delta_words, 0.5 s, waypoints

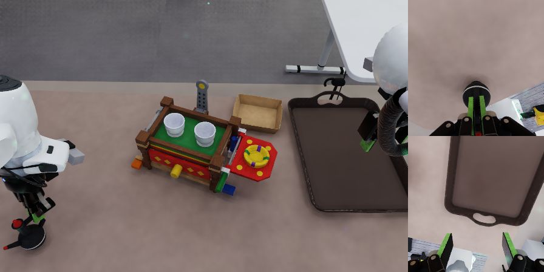R 376 522 401, 0 100 -1, 97 0 24, 78. L -377 656 302, -16 97 -21, 82 1 -57, 10. Camera 743, 0 78 63, 100 0 0

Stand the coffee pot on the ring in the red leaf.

R left 1 away 1 tipaway 0 close 1 L right 82 up 94 away 93 tipaway 9 ccw 32 tipleft 2 close 10
